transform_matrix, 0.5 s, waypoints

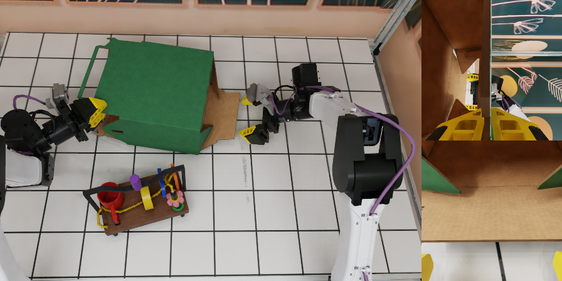R 473 -147 30, 12 85 -51, 99 -15 -2, 92. L 450 204 124, 59 -81 0, 0 0 100, 3. Camera 1 -4 859, 44 -5 -90, -3 -100 5
right matrix: 0.093 0.988 0.122 0.473 0.504 -0.152 0.850 -0.147 0.859 -0.018 -0.512 0.030; gripper: 0.092
left matrix: 0.809 0.003 0.588 0.450 0.588 -0.004 -0.809 0.204 0.000 1.000 -0.005 0.124; gripper: 0.003

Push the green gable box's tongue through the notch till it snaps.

right matrix: 0.093 0.986 0.142 0.481 0.471 -0.169 0.866 -0.114 0.877 -0.013 -0.480 0.036; gripper: 0.093
left matrix: 0.808 0.003 0.590 0.450 0.590 -0.004 -0.808 0.204 0.000 1.000 -0.005 0.124; gripper: 0.000
